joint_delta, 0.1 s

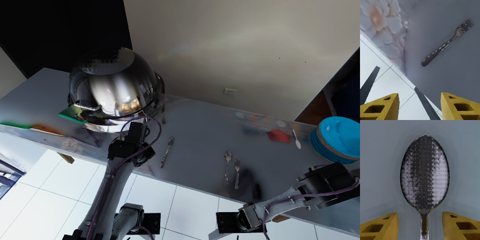R joints -77 113 71 -38 -16 -58, 136 -591 7, 31 -8 -95, -29 -96 -1, 36. L joints -9 59 61 -67 0 -46, 225 194 191, 41 -6 -91, 53 -80 29, 36. Camera -115 68 850, 63 -3 -77, -2 -100 3

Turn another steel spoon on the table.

R509484502483491504501 L499503501500498499501
